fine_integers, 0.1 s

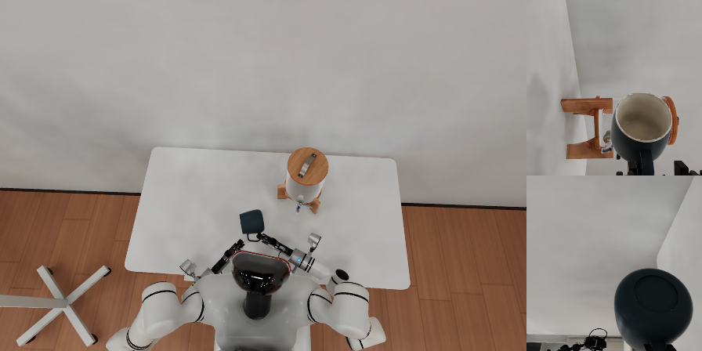R 249 -2 182, 50 87 -1, 2 -2 -100, 15. L 217 75 184, 74 -67 0, 0 0 100, 44. Camera -20 -36 1354, 41 2 -91, 0 -100 -2
24857,-181,18150,-15462,3888,-4262,1494,21717,7493,18433,14671,6498,6523,4396

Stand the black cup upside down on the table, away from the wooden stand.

25233,234,17565,-16162,2709,-4544,0,20927,8163,18335,14695,6487,6507,4373
